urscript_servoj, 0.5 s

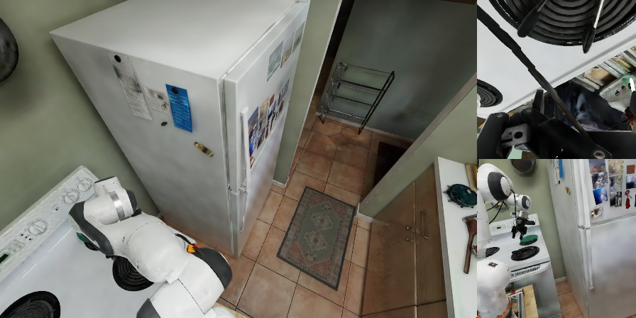R joints 50 12 18 -102 13 84 -152, 467 -114 141, -35 46 -81, -78 -63 -2, 88. Camera -2 -45 1056, 24 -59 -77, -93 -38 1
servoj([0.8765, 0.2095, 0.3228, -1.7726, 0.2300, 1.4576, -2.6552])
rq_move(0)

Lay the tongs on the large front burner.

servoj([0.8760, 0.2014, 0.3216, -1.7815, 0.2265, 1.4619, -2.6566])
